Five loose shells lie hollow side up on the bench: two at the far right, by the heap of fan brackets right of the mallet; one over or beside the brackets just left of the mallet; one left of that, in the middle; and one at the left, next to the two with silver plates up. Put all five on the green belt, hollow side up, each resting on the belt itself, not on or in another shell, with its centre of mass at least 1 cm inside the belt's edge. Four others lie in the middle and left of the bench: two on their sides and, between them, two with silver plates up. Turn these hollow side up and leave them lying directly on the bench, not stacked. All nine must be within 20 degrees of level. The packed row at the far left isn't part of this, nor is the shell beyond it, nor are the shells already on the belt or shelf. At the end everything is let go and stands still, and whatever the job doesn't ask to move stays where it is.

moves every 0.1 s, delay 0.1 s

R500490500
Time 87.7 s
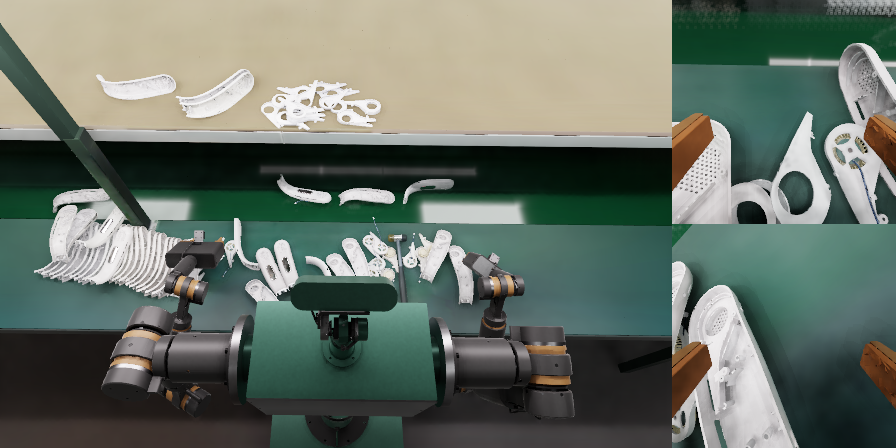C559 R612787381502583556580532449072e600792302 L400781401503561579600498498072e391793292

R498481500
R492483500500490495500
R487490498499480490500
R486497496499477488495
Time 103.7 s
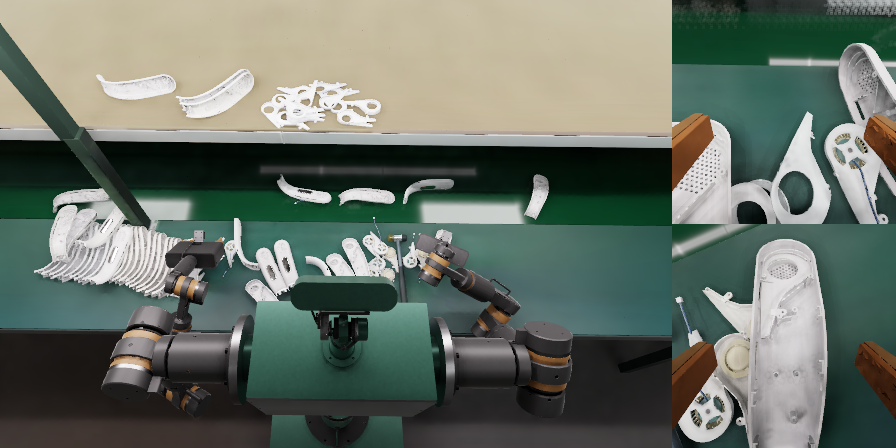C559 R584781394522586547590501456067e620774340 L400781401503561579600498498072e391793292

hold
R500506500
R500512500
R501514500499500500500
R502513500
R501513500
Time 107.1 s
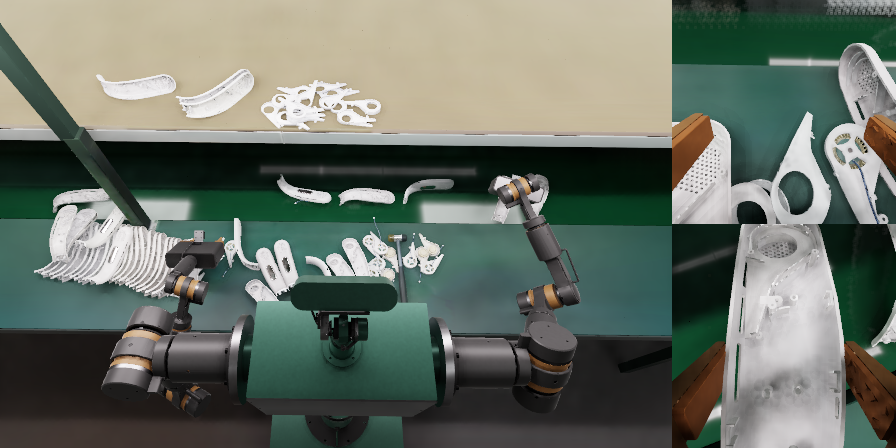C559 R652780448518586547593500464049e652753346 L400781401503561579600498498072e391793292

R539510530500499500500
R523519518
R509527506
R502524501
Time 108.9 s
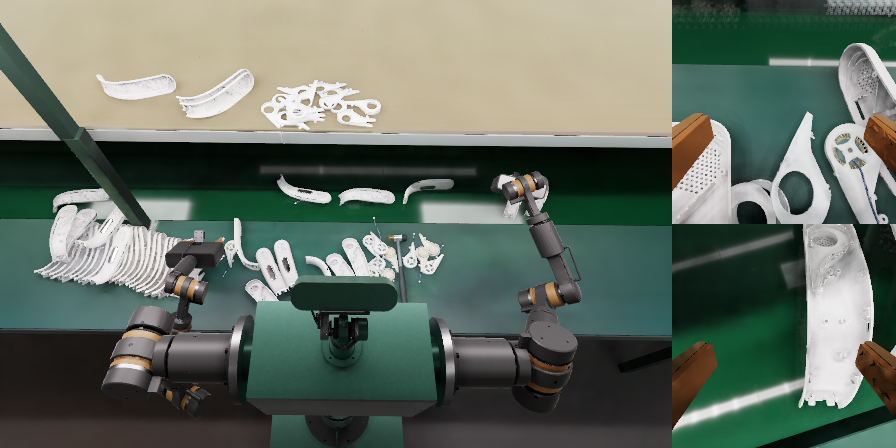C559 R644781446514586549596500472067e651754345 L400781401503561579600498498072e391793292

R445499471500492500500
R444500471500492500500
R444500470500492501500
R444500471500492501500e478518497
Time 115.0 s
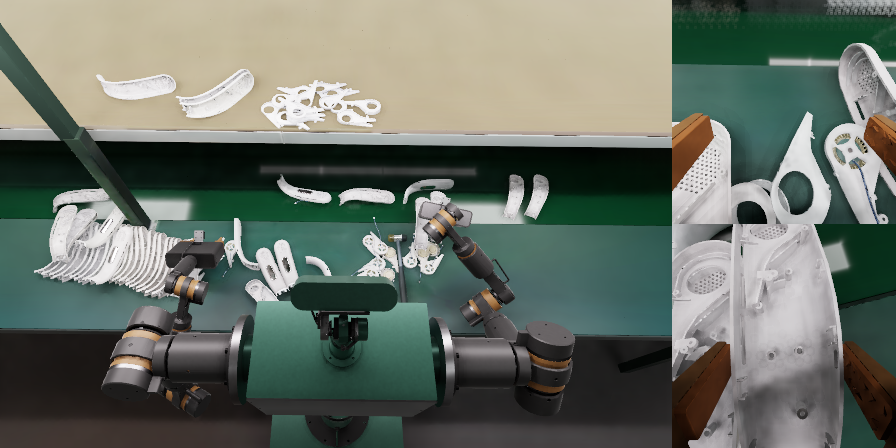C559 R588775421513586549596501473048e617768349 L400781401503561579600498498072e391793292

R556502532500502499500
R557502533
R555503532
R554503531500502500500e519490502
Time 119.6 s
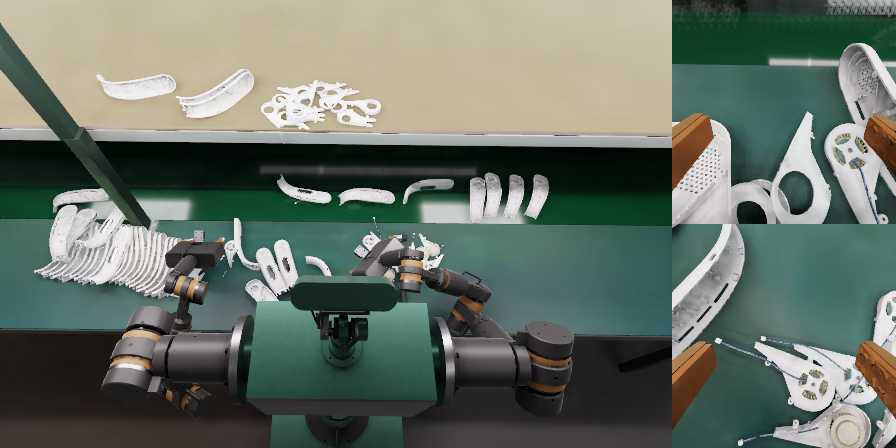C559 R516777376460586531561500579067e600770348 L400781401503561579600498498072e391793292

R488521492500496500500
R498515498
R500505499e504498502
Re502497504
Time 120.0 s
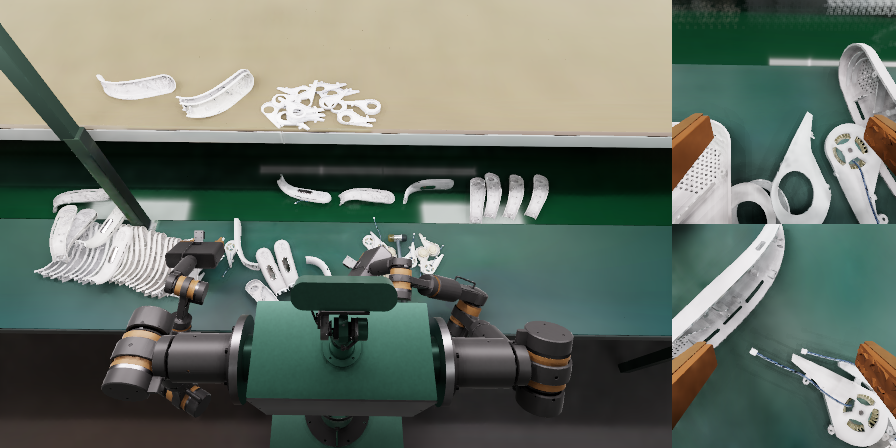C559 R510783372458586528556501583067e598772346 L400781401503561579600498498072e391793292

hold
hold
hold
R510500507500504499495
R520500515501507498495
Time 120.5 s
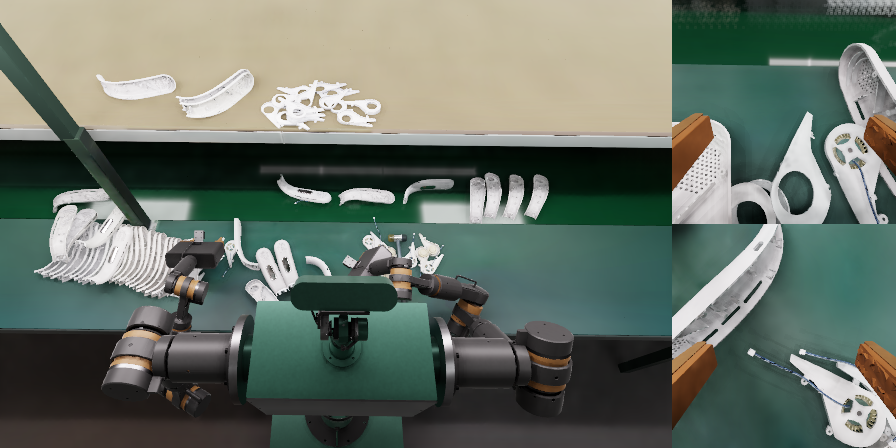C559 R512783373459587528558500582065e600771346 L400781401503561579600498498072e391793292

R534501526501510497491
R545502534501513497491
R551501538502516497491
R553501539502517496491
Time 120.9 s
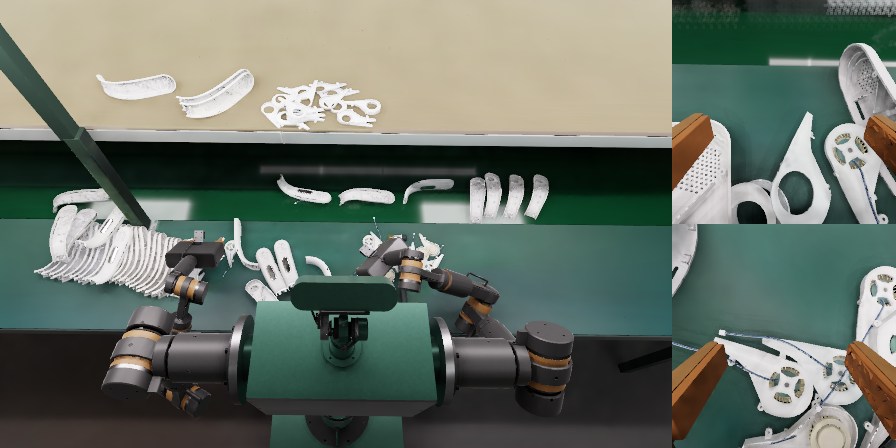C559 R529783386469588537572496569053e609770347 L400781401503561579600498498072e391793292

R553502539501516496491
R553502540501516496491
R554501540502516496491
R554501539502516496491
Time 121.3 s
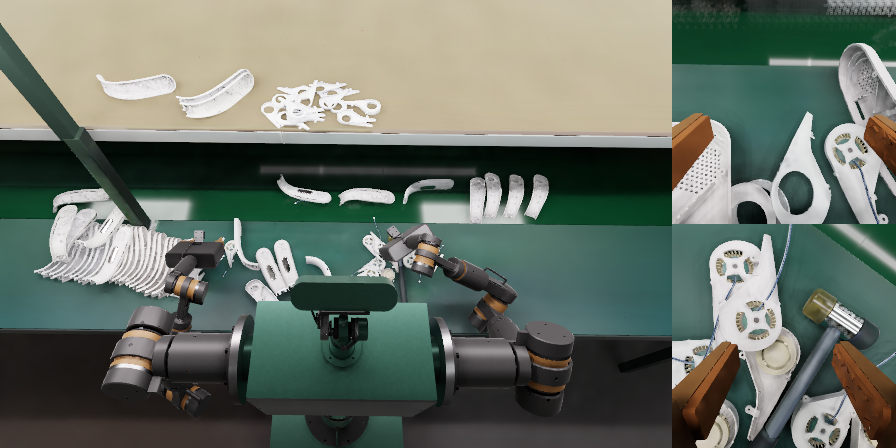C559 R549784401482588544584491553043e618769348 L400781401503561579600498498072e391793292

R554502539501516496491
R554502540501516496491
R554501540502517496491
R554500539502517496491
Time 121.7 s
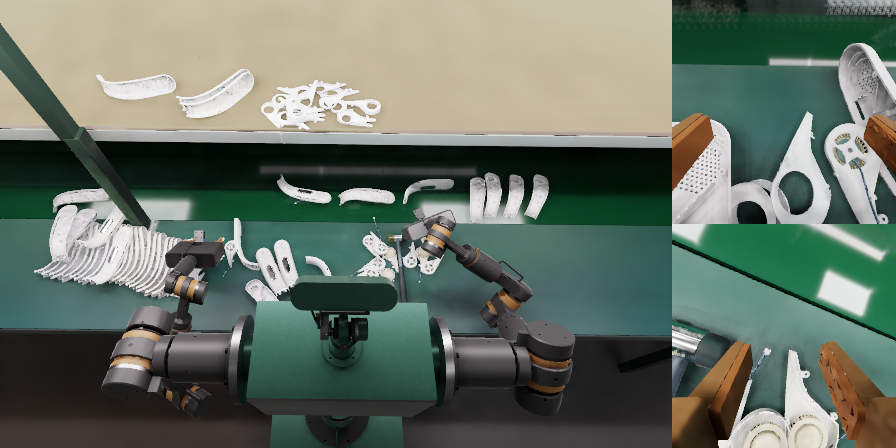C559 R575784419501588548595484528029e628765349 L400781401503561579600498498072e391793292

R554501539502516496491
R554501539501516496494e507492505
R554501538501517496500e503492507
R552501538502516497500
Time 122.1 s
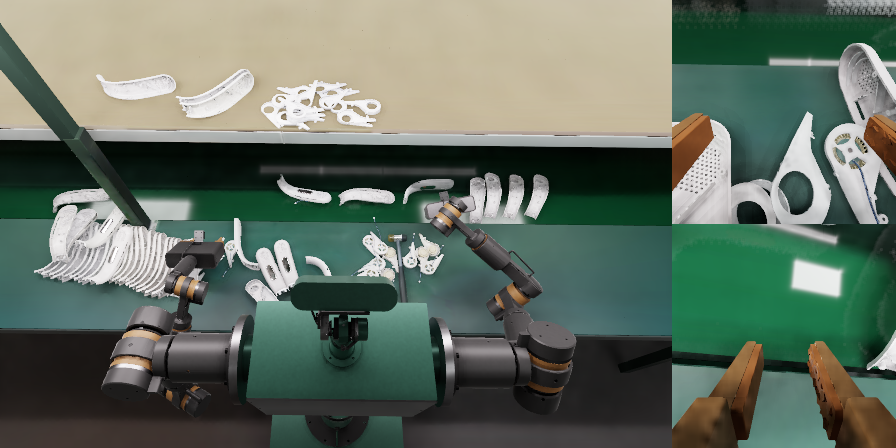C559 R599785436518586548597478504021e632760352 L400781401503561579600498498072e391793292

R551501537502515497500
R550501535501515496500
R538500527501512497500
R528499520501509498500
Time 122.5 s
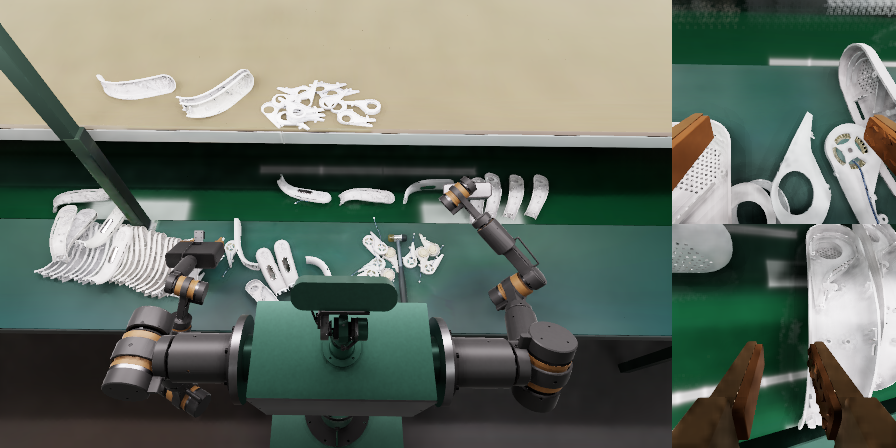C559 R619785450532584545595473483020e632755356 L400781401503561579600498498072e391793292

R514500510500504499500e494498504
R504500503e495502501
hold
hold
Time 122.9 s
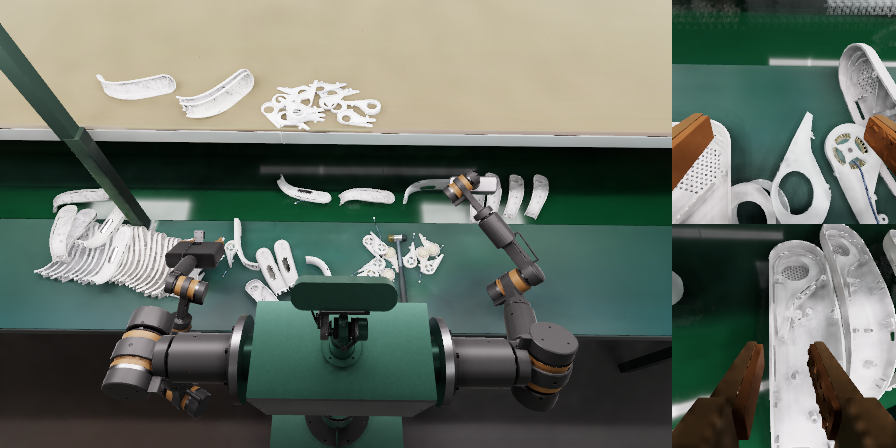C559 R622785453534583544594473479020e631754357 L400781401503561579600498498072e391793292

hold
R499505498500499501500
R498511497501498503500
R499513498
R500512499
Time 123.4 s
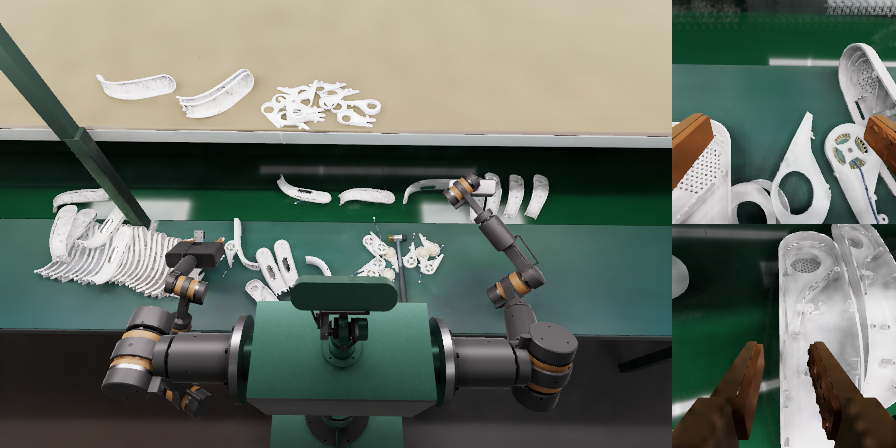C559 R621788452531584545595475481020e632756355 L400781401503561579600498498072e391793292

R500511500
R500511500
R500507500499500500495
R500502499499500500495
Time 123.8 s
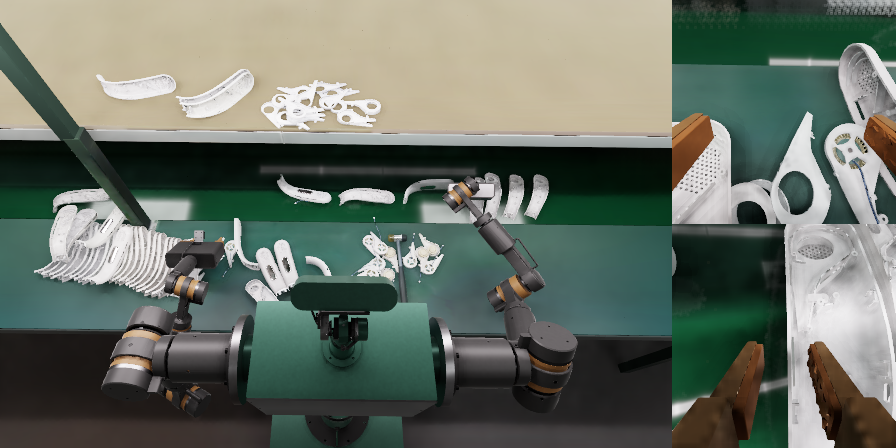C559 R622792452531584545595475481018e632758354 L400781401503561579600498498072e391793292

R500500500500500500491e496504499
R501500500501500500492e496504499
R499501500500500500494
R500500500500500500495
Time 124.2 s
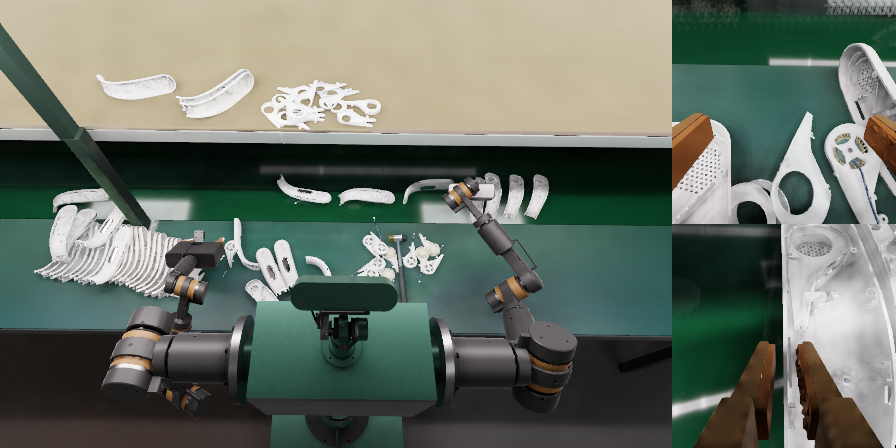C559 R622792452531584545595475481008e631758354 L400781401503561579600498498072e391793292

R500500500500500500495
R500500500500500500495
hold
hold
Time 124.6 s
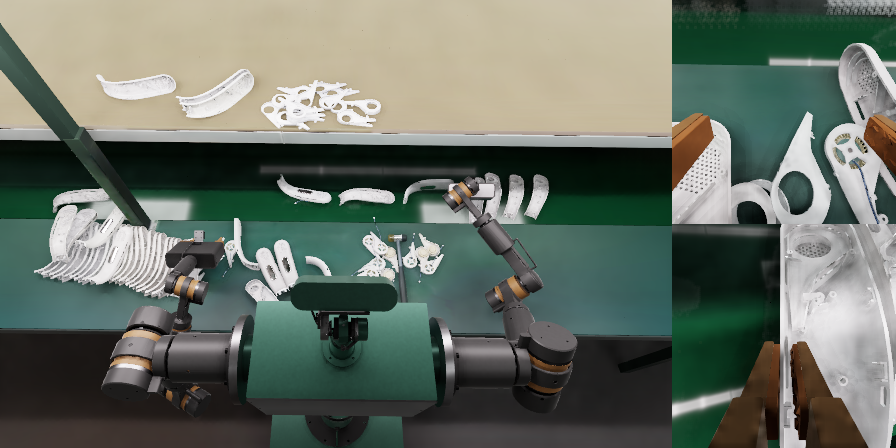C559 R622792452531584545595475482004e631758354 L400781401503561579600498498072e391793293

R500500500500500500505
R497491502 L510497501496498499495
R493482503500501501500 L520495502492497499495
R492480508503503509500 L537487507489495498491
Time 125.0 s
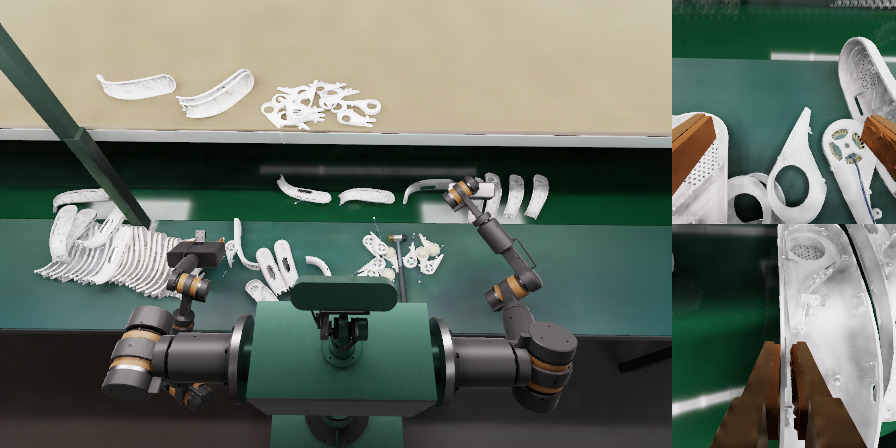C559 R621790452531584545595475481004e631758355 L402781401501565576600498500069e395793299

R492482512505505516500 L547484508485493498493
R495487511505506517500 L556483512483493497500
R495492510504505516500 L558487511481492496500
R497505507502503511500 L557493510482492496500
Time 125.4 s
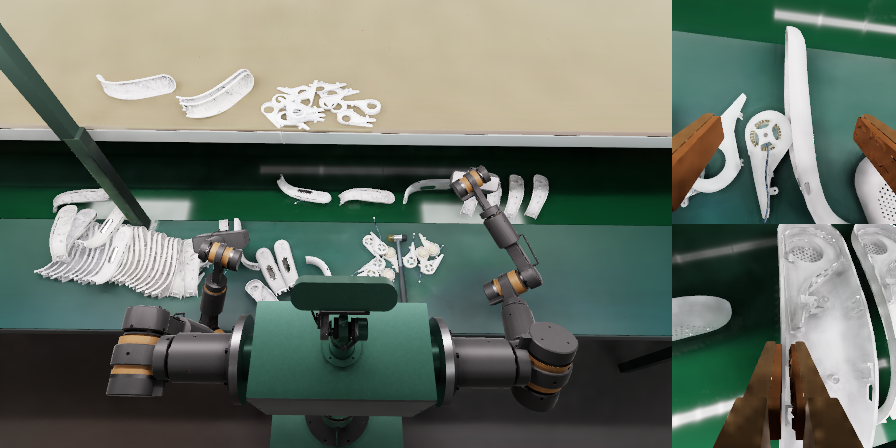C559 R617784456516586548596497474003e630756356 L422777403496583556599497512062e416786327

R500515503501502505500e495511494 L553498509483492497500
R500515500e494511494 L544503507485494498500
R498513500 L537505506488495498500
R500506500500500500519 L537513504487494498500
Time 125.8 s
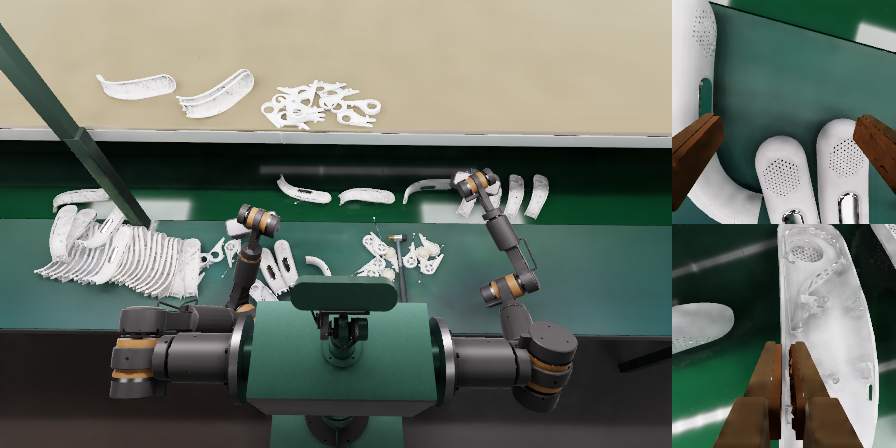C559 R617789458511586550595505471003e629759355 L444778406493595532597498525061e438773340

R500502500500500500519 L541518504485494498500
R500500500500500500512 L526522503490496499500
L510523501497499499500
L501515499
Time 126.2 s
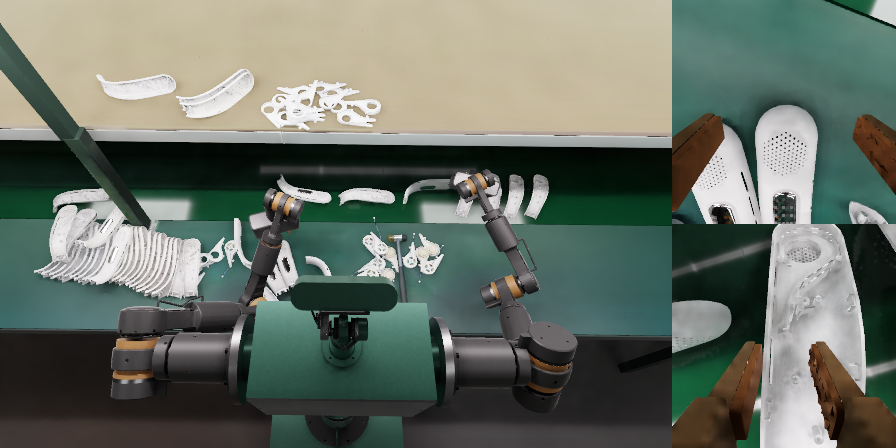C559 R617789458511586550595505471022e629759354 L455786408495598519595499530061e446769341

L500505499
hold
hold
hold
R499490501 L500507501
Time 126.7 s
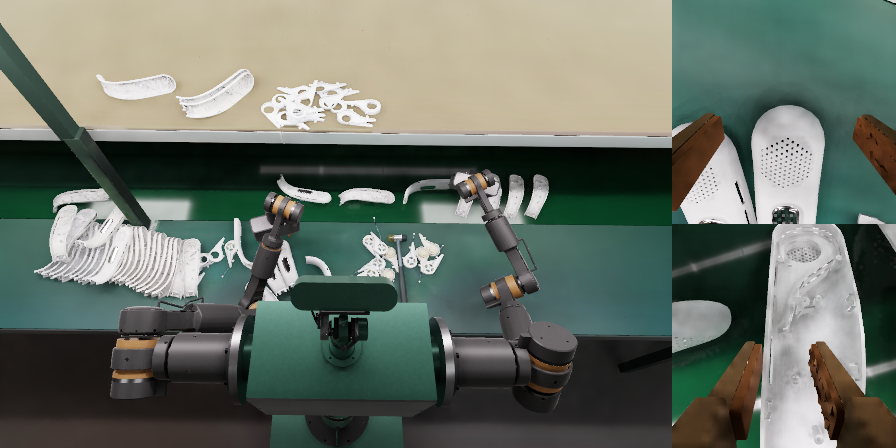C559 R617789458511586550595505471022e629759354 L455788407494598518595500530061e446770339

R497481501 L500514503499499500500
R496475502 L500515502
R496474502 L500514500
R496475502 L501512496
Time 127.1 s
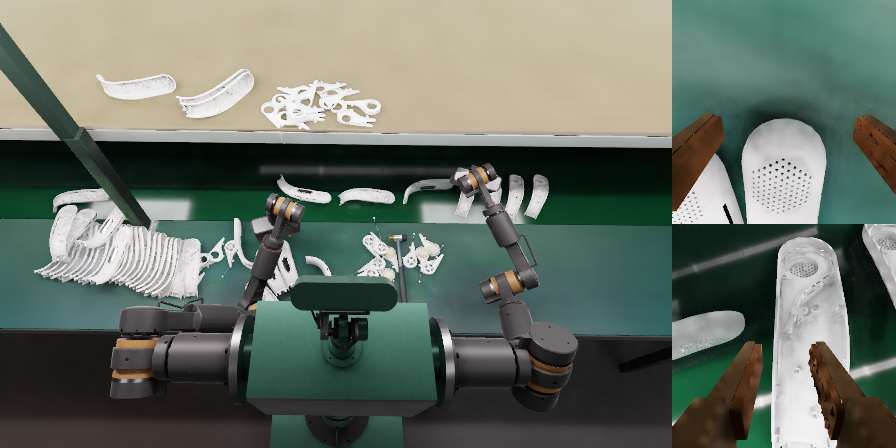C559 R616782458511586549595505470022e629756357 L455792408494598518595500531061e445771338

R497477501 L502510492
R498487501 L504505488
R499496501 L505502486
Re494504500 L505501486
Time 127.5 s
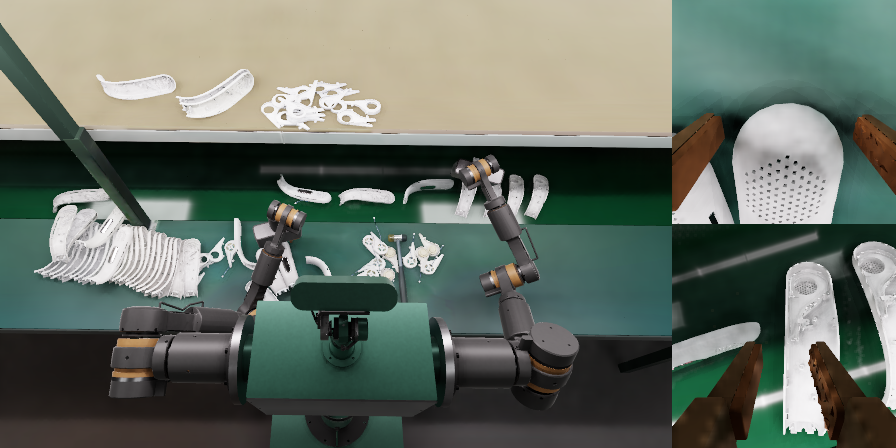C559 R615775459511586550595505471022e628753360 L456796405494598517595500531061e445774334

Re494504500 L505501486
L503501492500500500495
L501501498500500500495
L500500500500500500491
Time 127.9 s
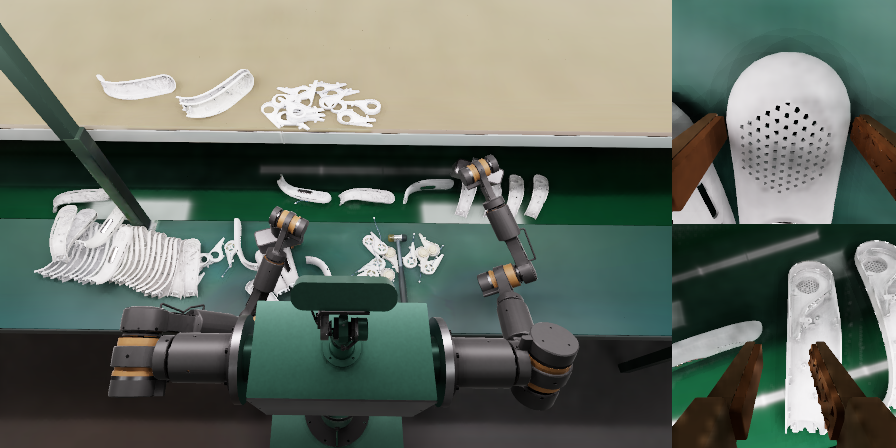C559 R615775459510586550596505471022e627754360 L457796400494598517595501531058e446775331

L500500500500500500491
L500500500500500500491
L500500500500500500491
L500500500500500500495
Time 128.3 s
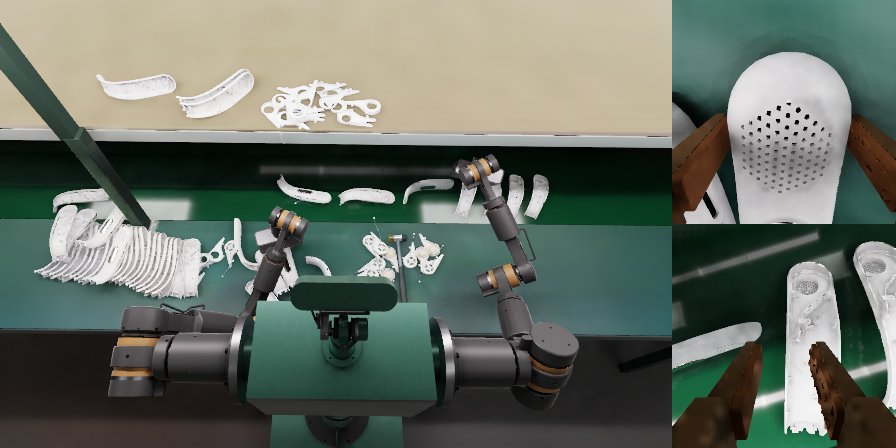C559 R615774459511586550595505471022e627754360 L457796400494598517595501531051e446775331

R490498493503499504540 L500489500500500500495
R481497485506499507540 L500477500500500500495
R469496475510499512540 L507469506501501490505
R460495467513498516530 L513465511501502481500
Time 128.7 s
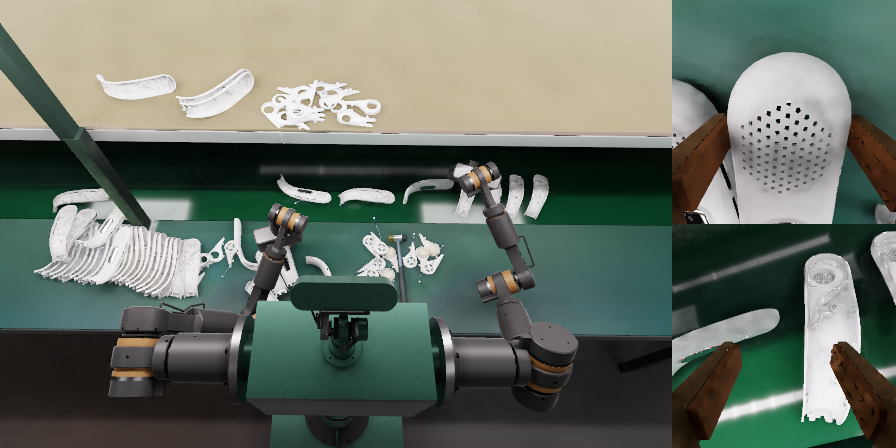C559 R607773453501582557595517473054e626762352 L459789401499599517595495531051e448772334

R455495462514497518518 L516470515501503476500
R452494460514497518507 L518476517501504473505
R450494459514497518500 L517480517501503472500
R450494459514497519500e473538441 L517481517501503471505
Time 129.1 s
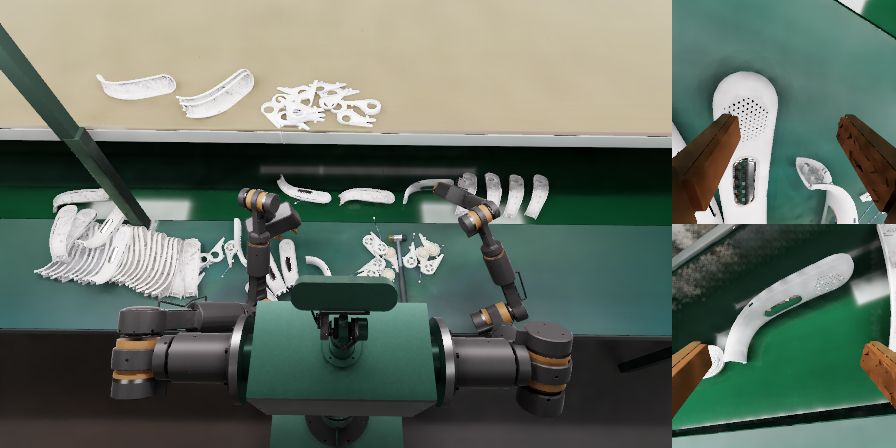C559 R586769437479564574587546485072e623776337 L466779407538591516588459526045e452766339

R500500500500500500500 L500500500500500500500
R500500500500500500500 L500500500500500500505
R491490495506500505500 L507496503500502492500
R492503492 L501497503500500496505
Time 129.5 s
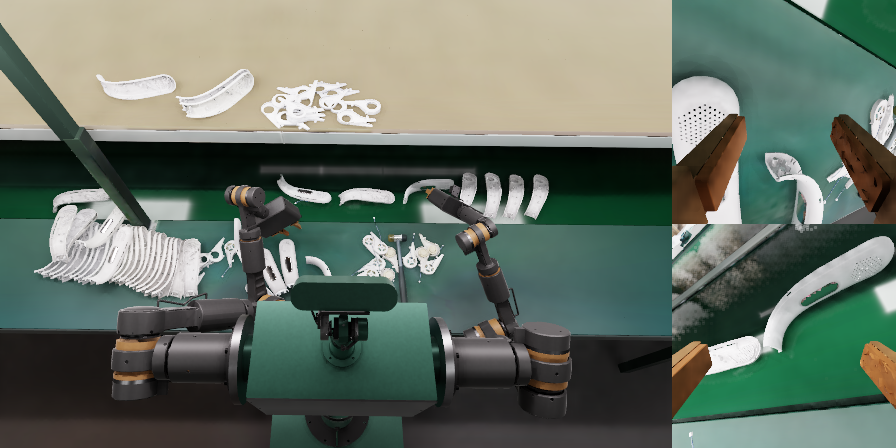C559 R580768433473558577584554489072e619782329 L468777409548586516583450525039e453763340

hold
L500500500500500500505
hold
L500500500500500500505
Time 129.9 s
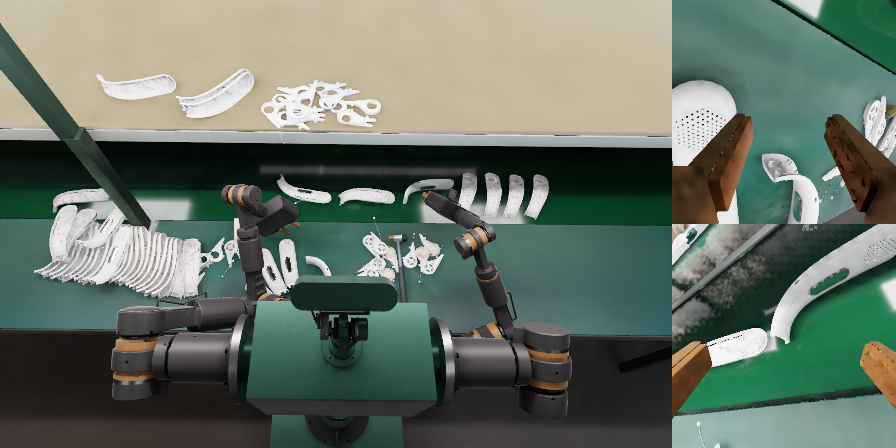C559 R580768433473558577584554489072e618783327 L468777409548586515583449524033e453763341

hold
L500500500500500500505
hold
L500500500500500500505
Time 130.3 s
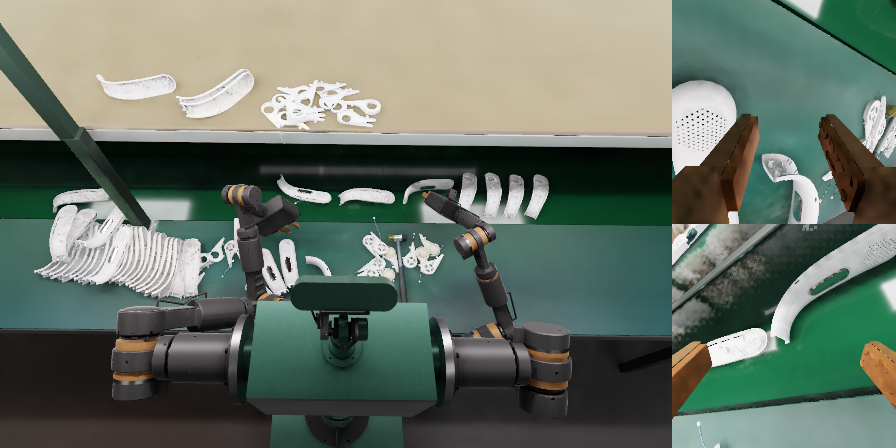C559 R580768433473558577584554489072e618783327 L468777409548586515583449524027e453763341

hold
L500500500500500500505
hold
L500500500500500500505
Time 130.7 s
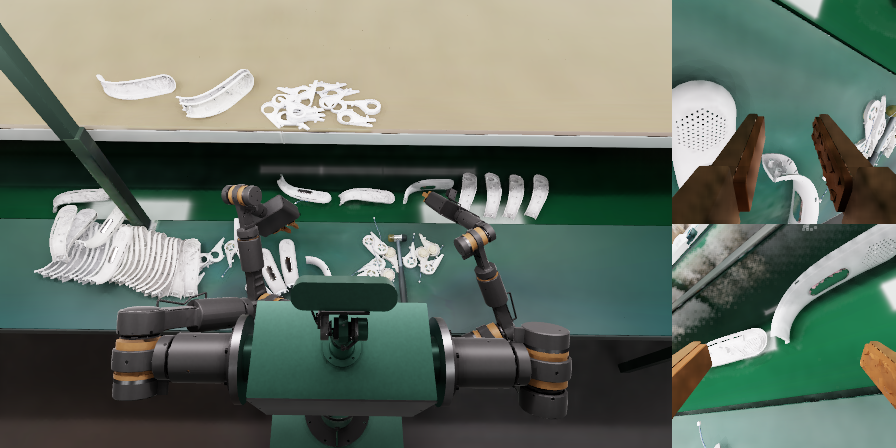C559 R580768433473558577584554489072e618783327 L468777409548586515583449524021e453763341

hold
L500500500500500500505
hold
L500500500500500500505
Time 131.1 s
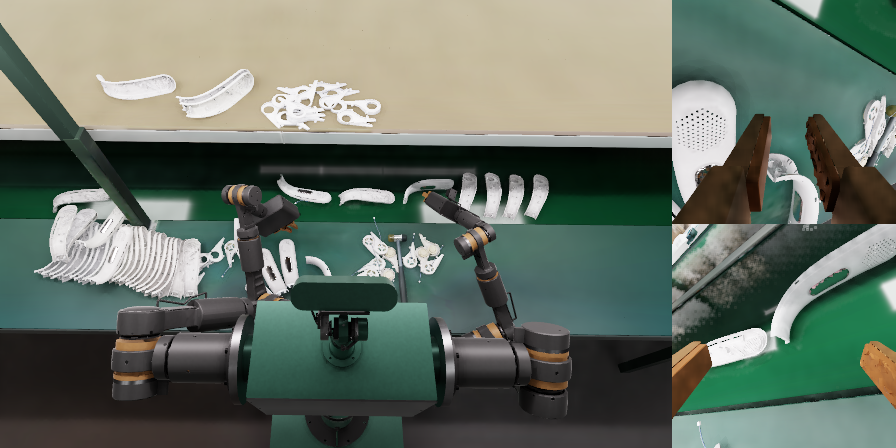C559 R580768433473558577584554489072e618783327 L468777409548586515583449524016e453763341

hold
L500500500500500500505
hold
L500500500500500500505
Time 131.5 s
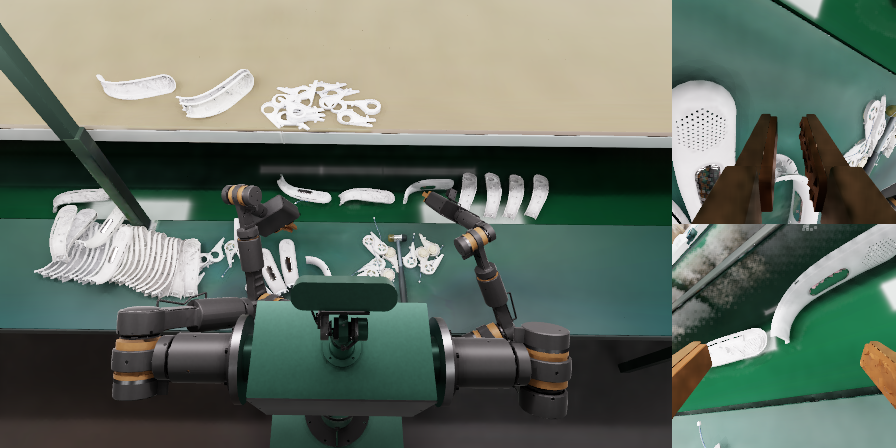C559 R581768433473558577584554489072e618783327 L468777409548586515583449524010e453763341

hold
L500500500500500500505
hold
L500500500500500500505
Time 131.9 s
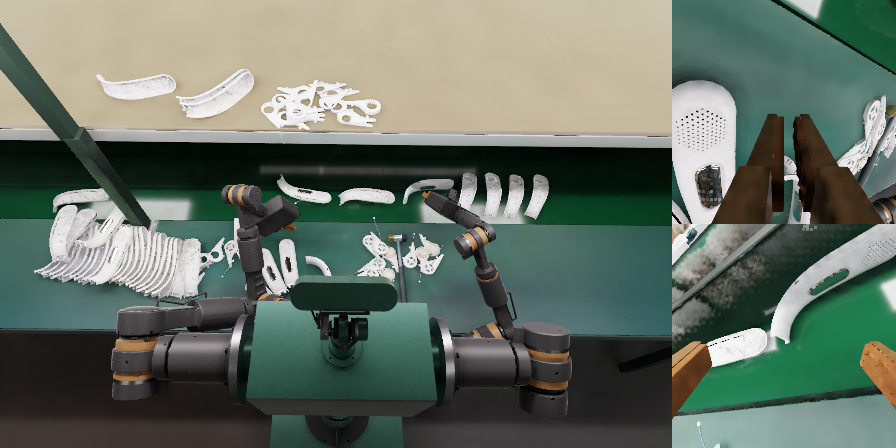C559 R581768433473558577584554489072e618783327 L468777409548586515583449524004e453763341

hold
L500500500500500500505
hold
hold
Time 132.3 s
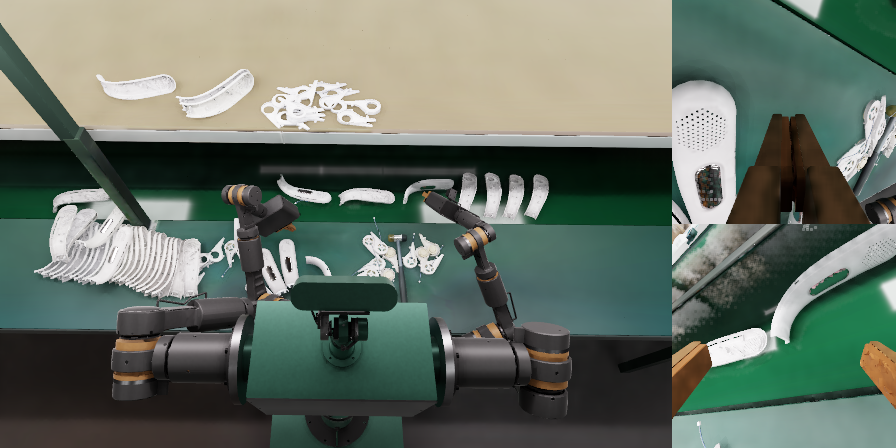C559 R580768433473558577584554489072e618783327 L468777409548586515583449524000e453763340

L497502495501501507540
L495504490501501513540
L493506484501502520540
L491508480502503526540
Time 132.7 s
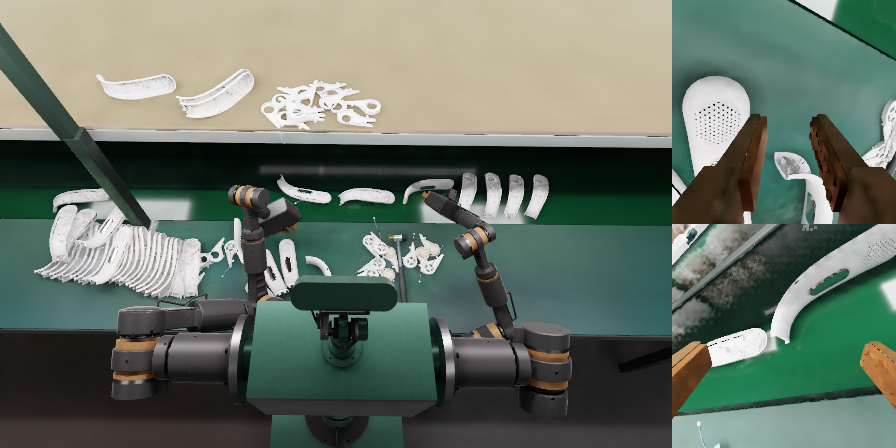C559 R581768433473558577584554489072e618783327 L467777406536592516589461522025e453764339

L491513479502504528535
L490517478501504528524
L494522486501502517512
L498526495500501506500
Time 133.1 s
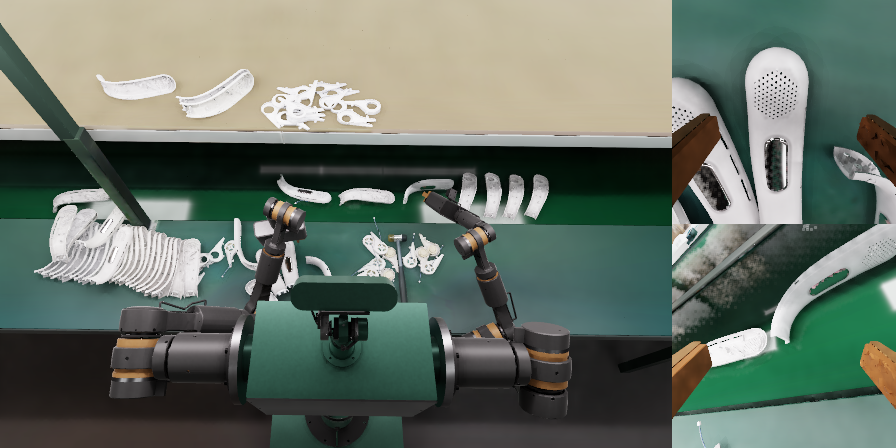C559 R581768433473558577584554489072e618783327 L463782398501598519598496517066e450770336

L499517497
L499505498
hold
hold
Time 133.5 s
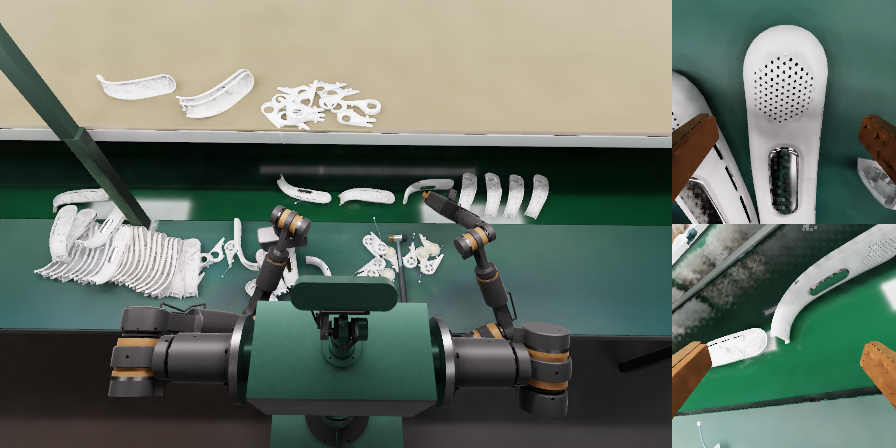C559 R581768433473558577584554489072e618783327 L462788397497598518599500517067e448773332

L500505500
L500511501
L499513500500499500500
L499513499
L499513500
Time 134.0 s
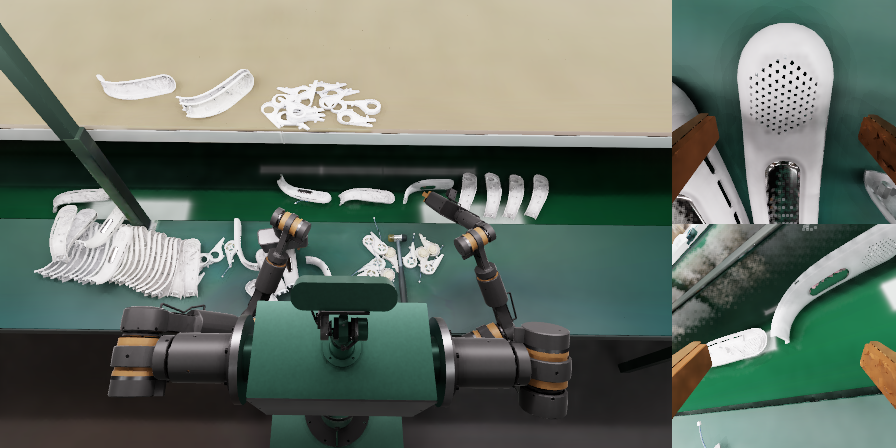C559 R581768433473558577584554489072e618783327 L462792397498598519598499517067e447775331

L499512500500499500500
L499507500500499500495
L500503499500499500495
L500500500500500500491
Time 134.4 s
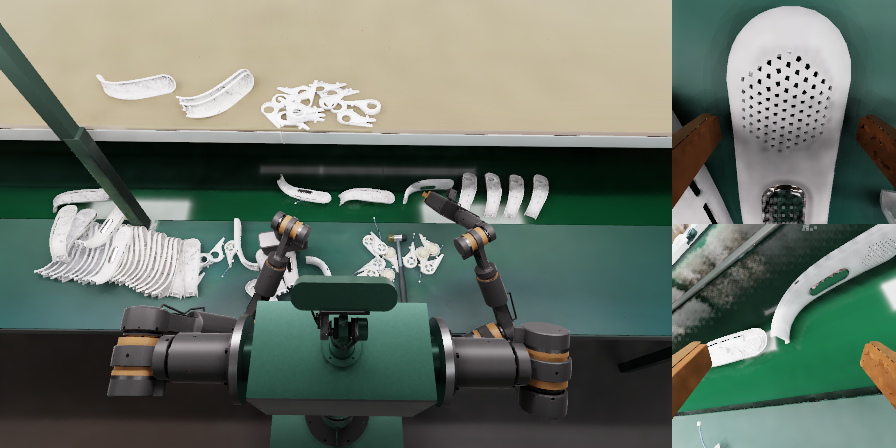C559 R581768433473558577584554489072e618783327 L462796397497598519598499518063e446776329

L500500500500500500491
L500500500500500500491
L500500500500500500491
L500500500500500500491
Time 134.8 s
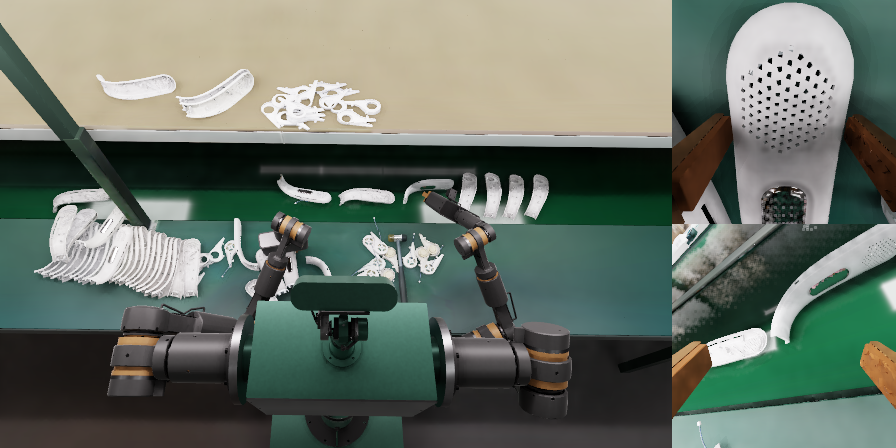C559 R581768433473558577584554489072e618783327 L462796397497598519598499519052e446776329

L500500500500500500491
L500500500500500500495
R489499496499500503500 L500489500500500500495
R478498492499500507500 L500478500500500500495
